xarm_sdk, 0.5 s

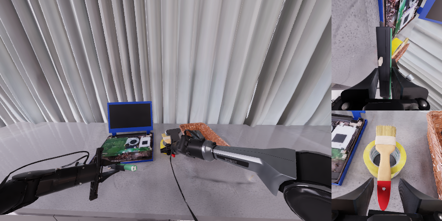R 418 -59 72, 69 15 -71, 22 -98 1, 45. L 281 190 109, 59 -66 -46, 66 7 75, 23. Camera 1 -14 472, 93 -1 -37, -2 -100 0
right.set_servo_cartesian([418.1, -59.4, 72.4, 179.5, -44.7, 12.9])
right.set_gripper_position(376)
left.set_servo_cartesian([280.7, 190.1, 109.1, 121.7, 28.4, 58.3])
left.set_gripper_position(197)

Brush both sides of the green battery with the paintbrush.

right.set_servo_cartesian([429.2, -53.5, 57.8, 180.2, -44.8, 12.5])
right.set_gripper_position(0)
left.set_servo_cartesian([280.7, 190.1, 109.0, 121.6, 28.5, 58.3])
left.set_gripper_position(0)
